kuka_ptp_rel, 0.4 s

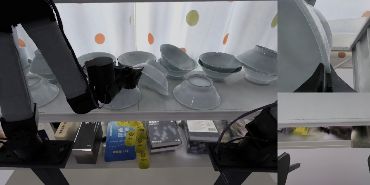R joints -93 93 87 -87 -57 -96, 106 -591 229, 84 -2 -55, 0 -100 3, 87. L joints -62 101 20 81 -41 -90, 259 1 153, 93 -36 0, 0 1 100, 2. Camera -241 -10 408, 81 3 -59, 3 -100 -1

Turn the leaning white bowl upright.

L: PTP_REL {A1 -1.86, A2 -13.15, A3 -1.36, A4 -11.97, A5 -1.59, A6 0.01}
L: GRIP(0.0)
